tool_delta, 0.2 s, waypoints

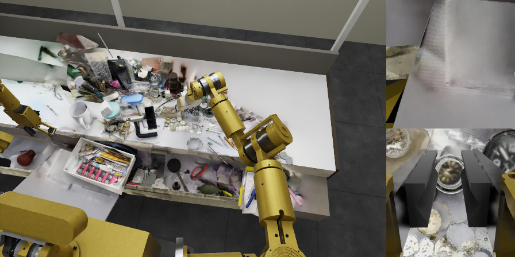R -43 1046 713, -15 90 42, 94 0 33, 17. L -633 1033 555, 0 100 1, 97 0 -22, 91. Camera 1099, 0 87 50, 100 0 0

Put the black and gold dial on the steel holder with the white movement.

R498500503500500500513 L500500500500500500500
